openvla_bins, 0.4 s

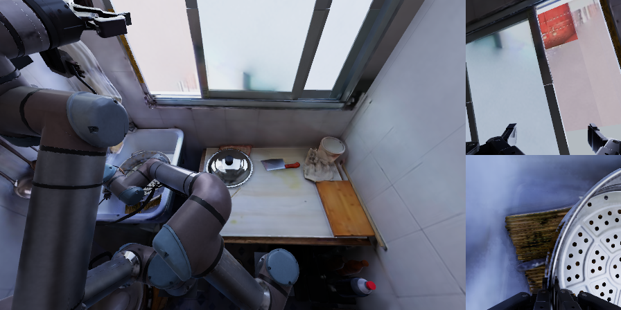R -489 225 925, 0 51 86, -12 -85 51, 6. L -273 -324 391, 29 -68 67, -92 -38 2, 88. Camera 945, -1 -63 -77

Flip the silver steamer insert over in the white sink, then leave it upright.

128 130 131 128 128 128 0 128 128 128 128 128 128 255
